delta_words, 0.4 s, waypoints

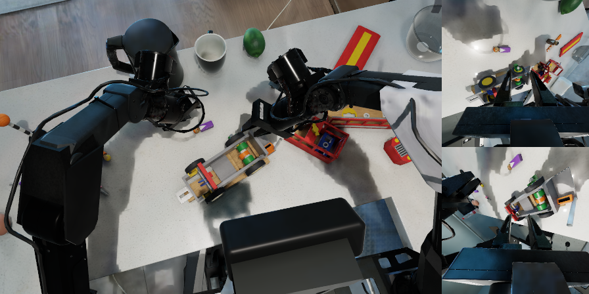R 71 644 213, -57 81 -11, 81 55 -17, 30. L -67 663 271, 41 86 29, 72 -50 47, 34. Camera 816, 0 96 27, 100 0 0

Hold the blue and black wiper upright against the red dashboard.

R right 44 up 41 away 74 tipaway 3 cw 26 tipright 2 close 1 L right 0 open 1
